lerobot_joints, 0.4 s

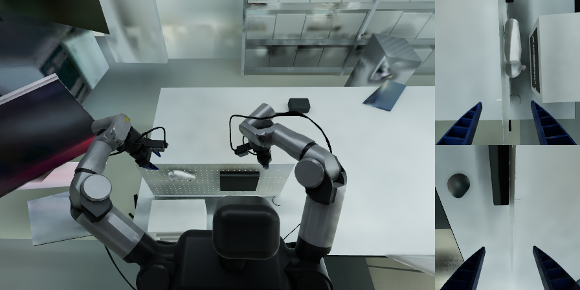R joints 40 -176 -57 -75 48 -84 41, 427 -160 407, 3 -23 -97, 100 2 3, 60. L joints 48 140 48 -68 -31 -82 1, 420 317 405, 2 -36 -93, -100 -1 -1, 61. Camera -103 23 1306, 56 3 -83, 2 -100 -2
{"right_j1.pos": 39.8, "right_j2.pos": -176.1, "right_j3.pos": -56.7, "right_j4.pos": -74.7, "right_j5.pos": 48.3, "right_j6.pos": -84.3, "right_j7.pos": 40.8, "right_grip.pos": 59, "left_j1.pos": 48.3, "left_j2.pos": 140.3, "left_j3.pos": 47.7, "left_j4.pos": -68.0, "left_j5.pos": -30.9, "left_j6.pos": -81.9, "left_j7.pos": 1.0, "left_grip.pos": 59}

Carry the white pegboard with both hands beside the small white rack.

{"right_j1.pos": 40.2, "right_j2.pos": -175.9, "right_j3.pos": -56.6, "right_j4.pos": -75.0, "right_j5.pos": 47.7, "right_j6.pos": -85.1, "right_j7.pos": 40.6, "right_grip.pos": 60, "left_j1.pos": 48.4, "left_j2.pos": 140.7, "left_j3.pos": 46.9, "left_j4.pos": -67.8, "left_j5.pos": -31.0, "left_j6.pos": -82.4, "left_j7.pos": 1.2, "left_grip.pos": 60}
